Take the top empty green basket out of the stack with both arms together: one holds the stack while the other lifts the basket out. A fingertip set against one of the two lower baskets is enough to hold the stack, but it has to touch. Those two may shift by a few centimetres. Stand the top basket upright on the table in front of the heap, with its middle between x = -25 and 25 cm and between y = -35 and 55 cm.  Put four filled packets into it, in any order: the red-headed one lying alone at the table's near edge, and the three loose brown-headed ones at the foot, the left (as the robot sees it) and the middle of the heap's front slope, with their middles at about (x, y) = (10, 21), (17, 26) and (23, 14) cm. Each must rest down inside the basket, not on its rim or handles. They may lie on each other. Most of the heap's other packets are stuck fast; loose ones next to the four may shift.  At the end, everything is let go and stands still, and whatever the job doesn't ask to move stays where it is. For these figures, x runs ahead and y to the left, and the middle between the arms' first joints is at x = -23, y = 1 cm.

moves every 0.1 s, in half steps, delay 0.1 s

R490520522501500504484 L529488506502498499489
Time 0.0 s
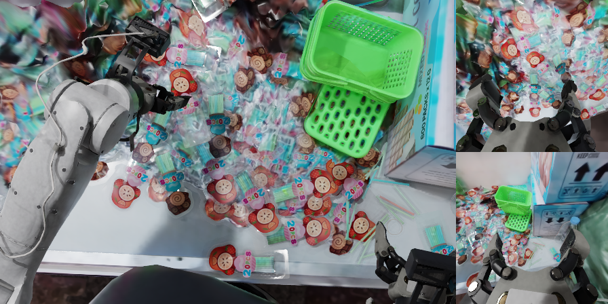C577 R571708272521524595598499478121e545686133 L465736334527581551587502450120e410701237

R478542544504498507484 L556474512503494501489
R464566572507496510465 L595458516504492501475
R458580588508496512474 L615448521504492501481
R454586596507496515460 L628446521504492499471
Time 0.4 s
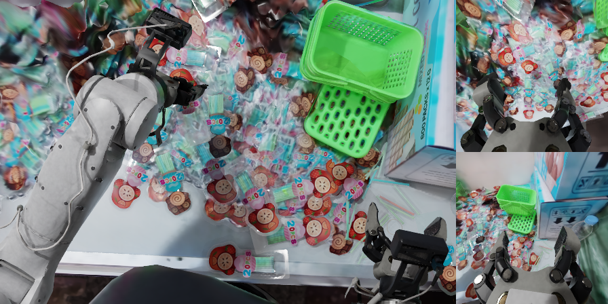C577 R566718282519522596598505480091e544693141 L477731336523581554590505456100e419701242

R454584596509496514472 L627446523506492500480
R455582598509494514460 L629456523506492500471
R457584597506494513472 L631464522504492501481
R470574606506496513465 L631478522504492501479
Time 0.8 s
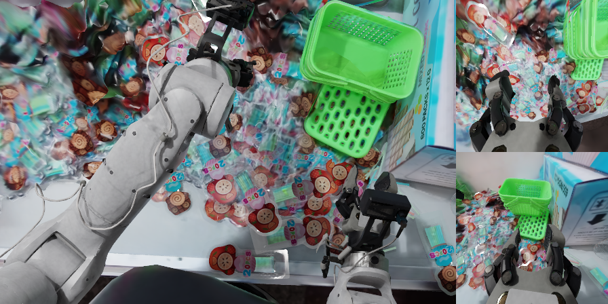C577 R558735301514518597597515483043e541703160 L501722341518579559593507463066e438697252

R478566612505498511479 L631488522504492501487
R495550619507498508481 L628502521503492501483
R503544623505498509490 L626506521505492503488
R509530602504498505488 L600506517503494503489e569426541
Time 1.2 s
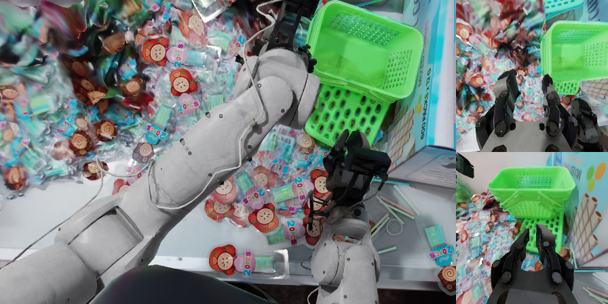C577 R554748322510515598596523486010e540707183 L527720346514577562595508470043e457687259

R505518576503498503493 L571504512501496502494e549434537
R504510539 L528498514
R500502515 L511498501
hold
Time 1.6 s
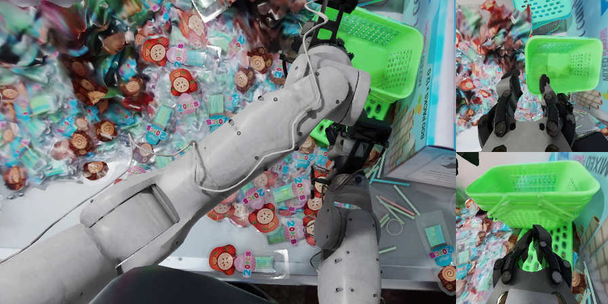C577 R556751335509514599596525487000e542706199 L539721348512576564596509472035e467676264

hold
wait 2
R499502517 L499514503
R501504529 L497524503503500501500
R501500531 L496528501
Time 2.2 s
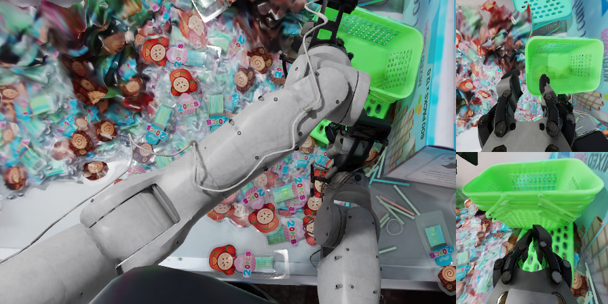C577 R555752336509514599596526487000e542705201 L539722349511576564596509472035e467676264

R500500521 L497520499
R501500516 L498516501500500500495e492498513
R500500515 L499516503500500500495e490496516
R500500515 L492512509
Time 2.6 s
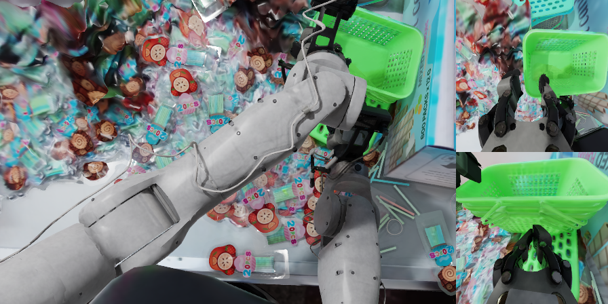C577 R556752341509514599596526487000e542704207 L539727348512576564596509472032e466676265

R500500513 L495508506
R500498513 L497510505
R502498512 L497512503
R500498513 L499512503
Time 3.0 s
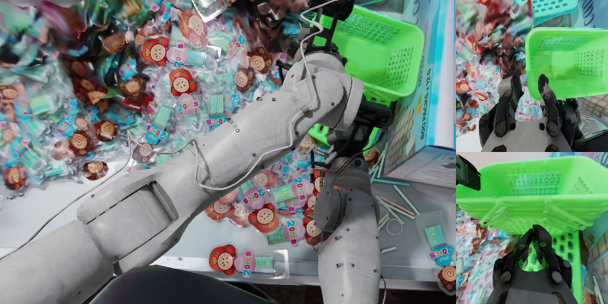C577 R556753343509514599596526487000e542703210 L538729349511575565596510473031e465676266

R500498508 L500506500
R499498504 L500504500500502500470e495498510
L502500499500502500470e495498510
L496496508503500501481
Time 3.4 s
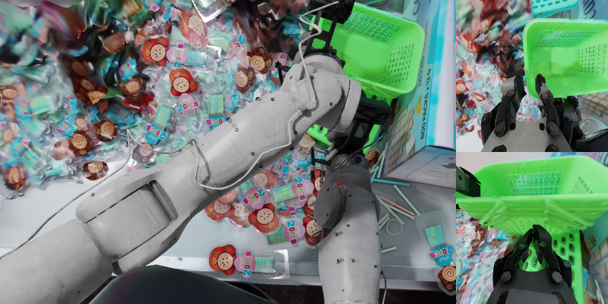C577 R556753344509514599596526487000e543702211 L538730349511576564596509472014e465676266

R501496502 L501496502500500500492
L501496502500500500492
L503498501500500500492
hold
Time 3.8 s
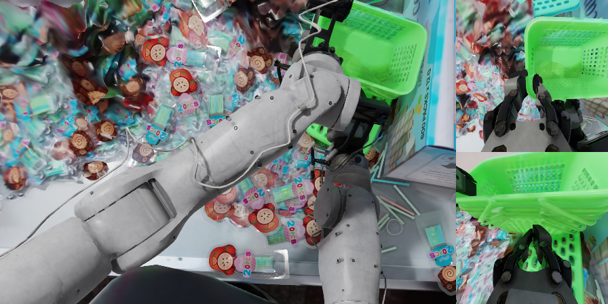C577 R556753344509514599596526487000e543702211 L537730350511576565596510472009e465676267

hold
hold
hold
R501500502 L499490498
L497480497497500497492
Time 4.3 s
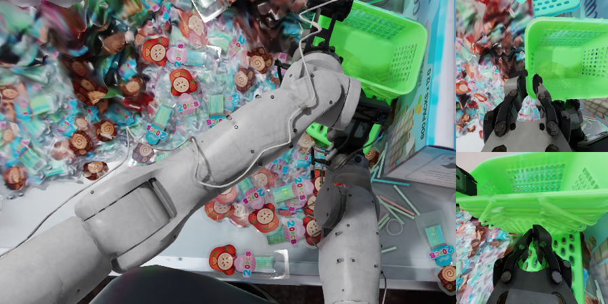C577 R556753344509514599596525487000e543702211 L537730350511576564596510472009e465676267

R501500504 L497470499
L496470501499500496492
R499502503 L494466502496500495492
R499504503 L492460500496500495492
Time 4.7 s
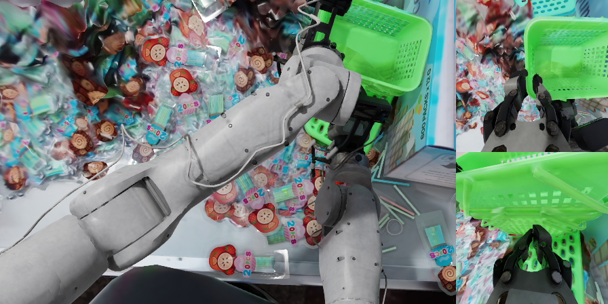C577 R556752345509514599596525487000e543702212 L537724349513577562596507472009e462676268

R499504503 L492450502496502493493
R499502503 L490444503496500493493e474498523
R499504503 L488440502495500491493e474496525
R499504503 L489434505498500492493
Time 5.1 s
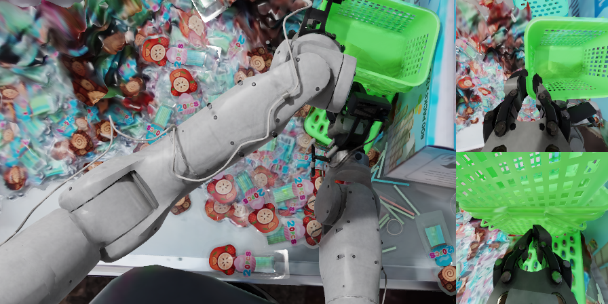C577 R556752345509514599596525487000e543701213 L536717348516579559596501471008e459677270

R499504503 L489440504496500493493
R498504501 L490444503496500493493
R500504500 L492468507
R499504498 L495488506
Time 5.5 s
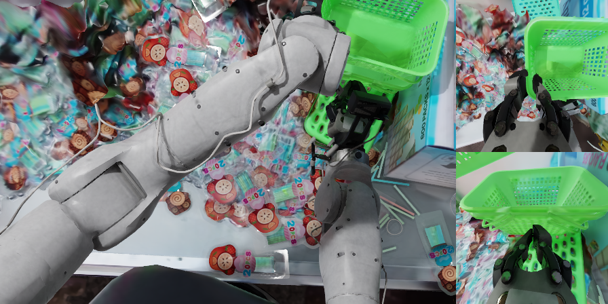C577 R556752346509514599596525487000e543701214 L535704348521580556596495471008e456675274

R499504498 L495500504
R499504498 L495500504
L495500504
L495500504
L497500503
hold
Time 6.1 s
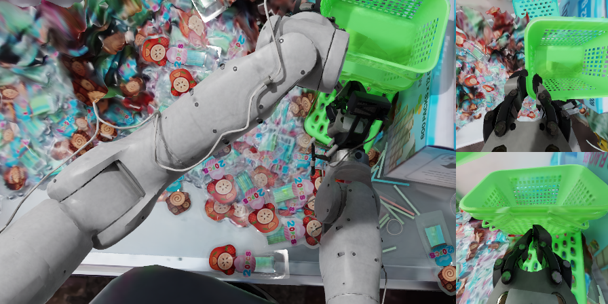C577 R556753346509514599596525487000e543701213 L534703348521580556596495471008e455675275

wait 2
R496492468 L468496504
R492484435 L435492508498500501493
R493482404 L396492516496500499493
R494480393498500501500 L378488517494500500493
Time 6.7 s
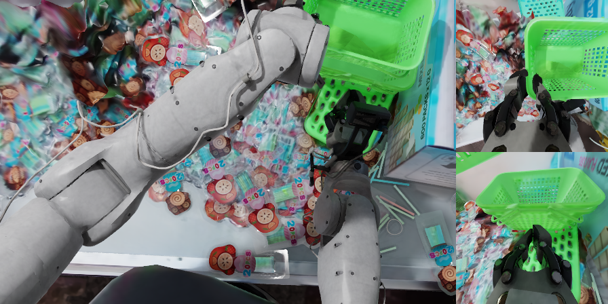C577 R555750338509514599596525488000e542704203 L526702349521581555595495471008e449678276

R494476393492494496500 L370496507
R496474394491488490500 L377504490497496499493
R500468399487480485500 L388524462
R498470400485476484500 L390534448499496503493e368516480
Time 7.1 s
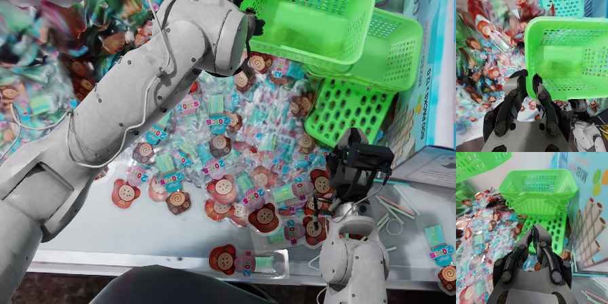C577 R553745318503519598598521493000e543707179 L501702349521582553596493472008e429683276

R501464403484474482500 L400550427499496503493e379522454
R499468402484474482500 L402554420501494502493
R501466403483474480500 L406560412498494501493
R499468402483474480500 L404558413498494501493
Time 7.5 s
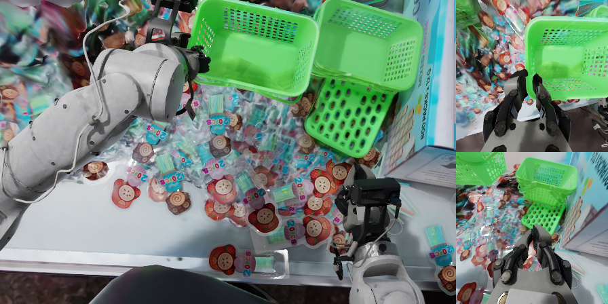C577 R552740298488531594599509510000e553702160 L481710336519582553597494476008e405687266

R500472420487478485500 L404558413498494501493
R499478435488482489500 L402558413498492501493
R500488466494492494500 L401558411498492501493
R501494489 L401558411498494501493
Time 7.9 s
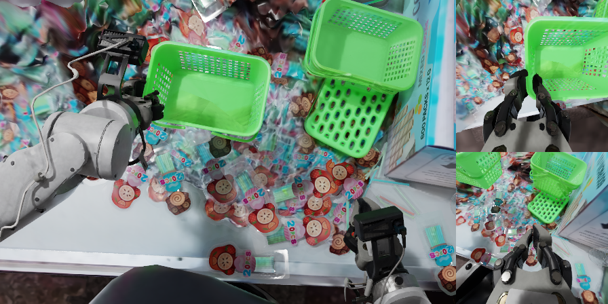C577 R552735284478540589597501523000e561694148 L462721320516582555598493481008e387688245

L401560409496494501493e449476342
L396560409496492501493e465466335
L397558406496490499493
L395556405494490502493
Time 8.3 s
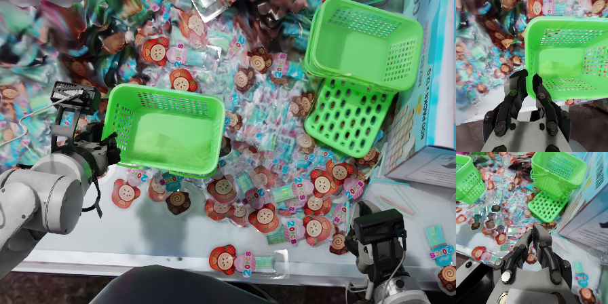C577 R552735283478541589597500523000e562693147 L443731304515582556599493484008e376682217

L394550407496492501493
L393548406496492501493
L389546405495492504493
L389546405495492504493
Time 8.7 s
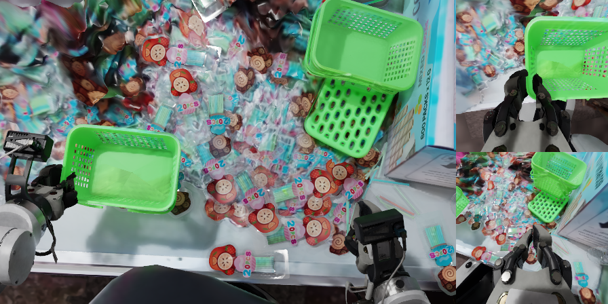C577 R552735283479541589597500523000e562693147 L424740287513582556599492488008e373665192

L387546405497490503493e528416416
L386546404497490503493e534426429
L405548418496492501493
L423550434496494501493
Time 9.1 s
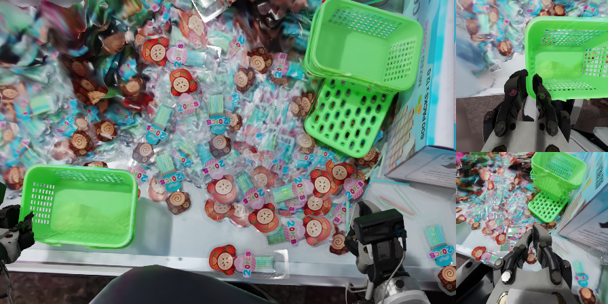C577 R552735283479541589597500523000e562693147 L404748271510582556599493492008e377651177

L458550465
L480552483e518532497
L499540498e518538498
L499534498
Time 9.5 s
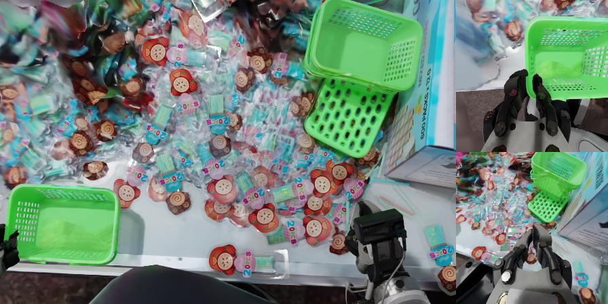C577 R552735283479541589597500523000e562693147 L396757265509583556600493494008e379651175

L501520497498498501523
L502510493498498501523
L501506489498498501518
L498504494
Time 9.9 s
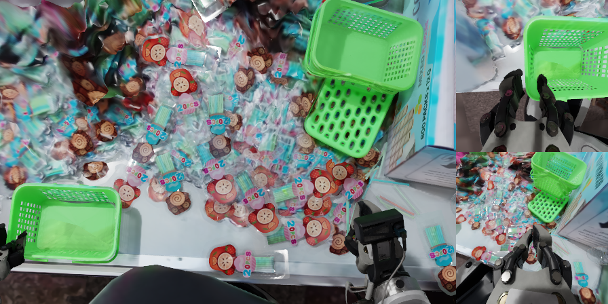C577 R552735283479541589597500523000e562693147 L397760265509583556600494494028e380654176

L499504496
L499502496
hold
hold
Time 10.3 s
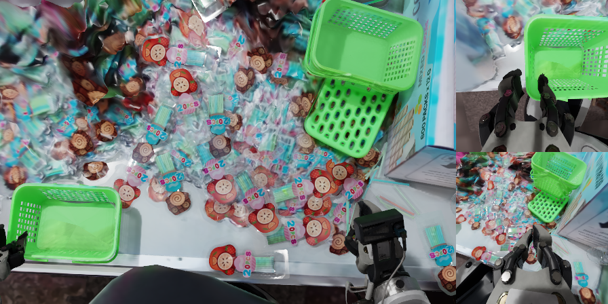C577 R552735283479541589597500523000e562693147 L397760265508583556600494495029e380654175

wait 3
L503466503
L506432506
L533428532497508499505
L558446551493516498505
L588470581492526496510e468562558
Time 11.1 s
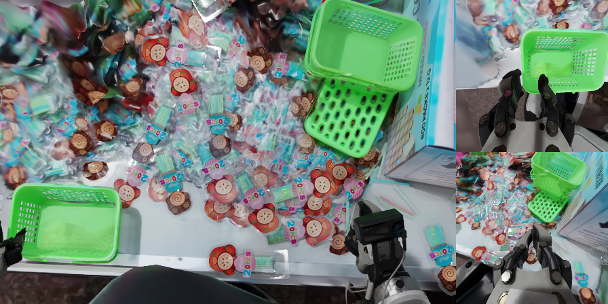C577 R552735283479541589597500523000e562693147 L400750267510585552600493493032e378651176

L604488598492530494508e467594588
L613494607492532494512
L612498605492532494508
L611498606492532494512
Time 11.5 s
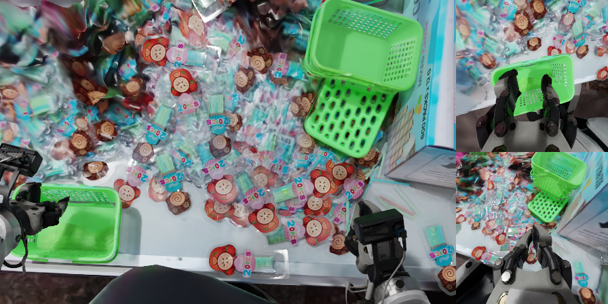C577 R552735283479541589597500523000e562693147 L420748284522588541596489474045e372666194

L608498605490532495508
L603506602492528496509
L597514597495524497506
L587530584496516499500
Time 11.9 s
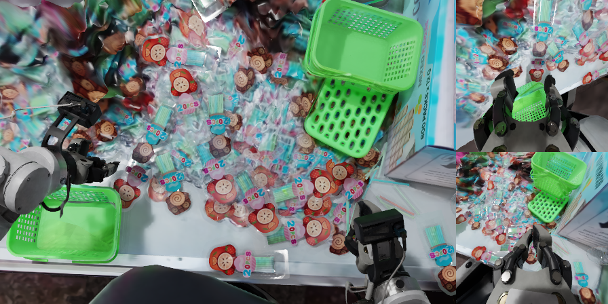C577 R552735283479541589597500523000e562693147 L440750302532590529588483456057e375682222

L581540578497508499500e575554586
L567540559497506499500e569542560
L555532548
L525516528
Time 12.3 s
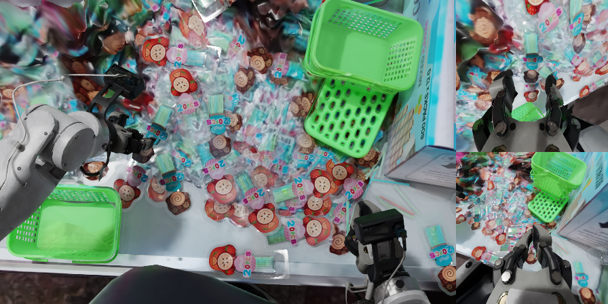C577 R552735283479541589597500523000e562693147 L454758315534591525585482451059e386691238

L509504510
hold
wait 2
L509516508503500503494
L514534512505498509494
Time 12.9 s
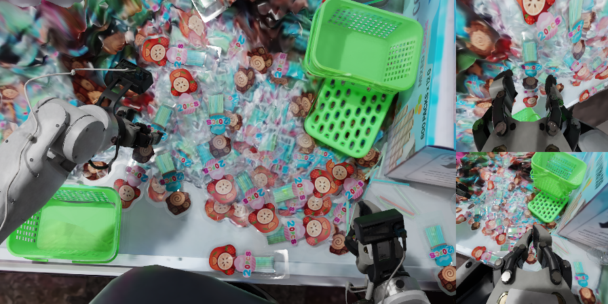C577 R552735283479541589597500523000e562693147 L456760318533591525585482451058e390693241

L519538507502498508500
L516532505
L509524508
L506520506
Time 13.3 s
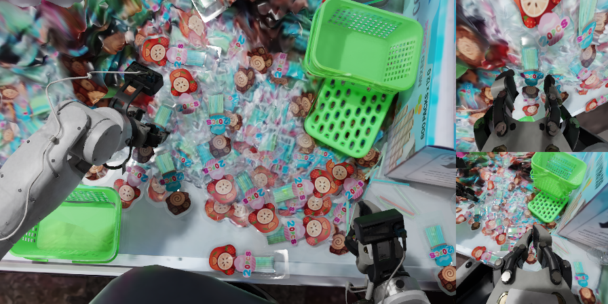C577 R552735283479541589597500523000e562693147 L459767320530592527586487451054e394694242

L506514505
L505510503
L504506501
L503504501
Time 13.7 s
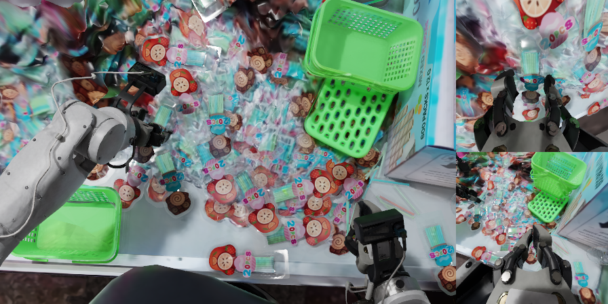C577 R552735283479541589597500523000e562693147 L460769320530592527586487451054e396695243

L502502499501500502470
L500500500501500502470
L502500499500500500480
L502498499500500500486
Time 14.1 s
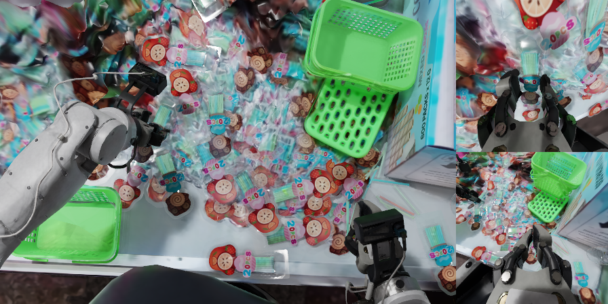C577 R552735283479541589597500523000e562693147 L460770321529592527586488451038e396695243

L502500499500500500486
L502500499500500500486
L492490482
L482482464
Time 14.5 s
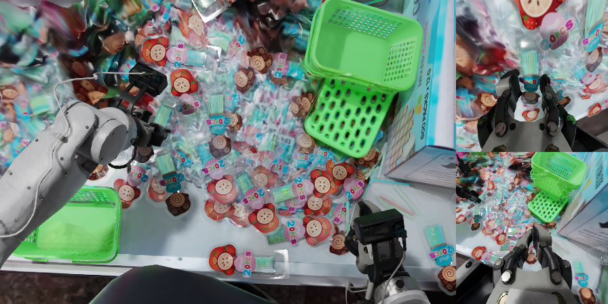C577 R552735283479541589597500523000e562693147 L460769320529592528586487451038e396695243

L474470462500512500490
L473460468500520500490
L474446483503528501490
L477440486501534502490
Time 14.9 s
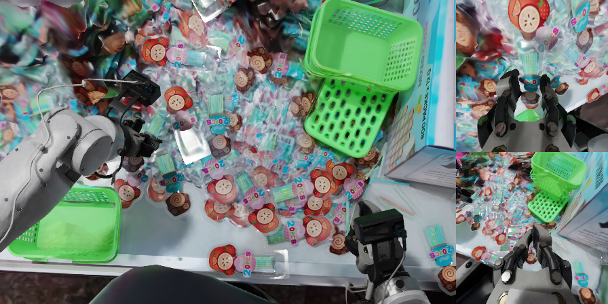C577 R552735283479541589597500523000e562693147 L457762313533591524581487443038e388692240

L477444493501532502490
L480452496503526501490
L487472498503514501490
L492492500
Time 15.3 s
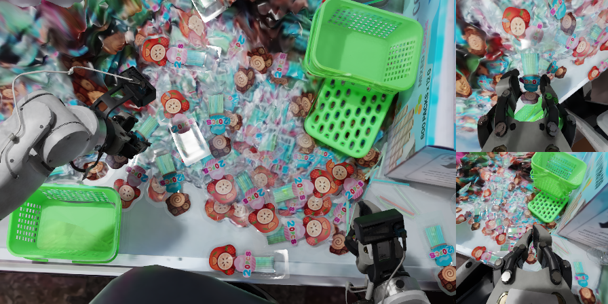C577 R552735283479541589597500523000e562693147 L453752312536591518568487427038e381686242

L496502499
L496502499
L496502499
L496502499
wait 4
L483488480501512504490
L469478460503524510490
L446470433507538515490
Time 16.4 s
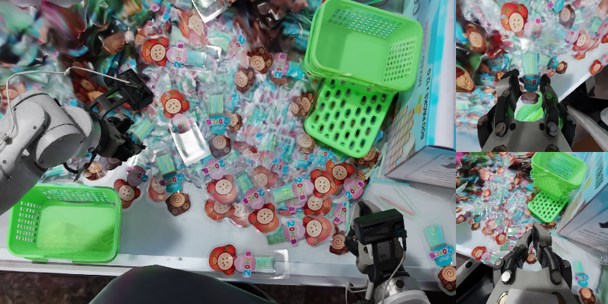C577 R552735283479541589597500523000e562693147 L450750309535592516563489423038e377683241

L431466413508550518490
L420482397508554520490
L419496393508556520490
L416508386507554521490
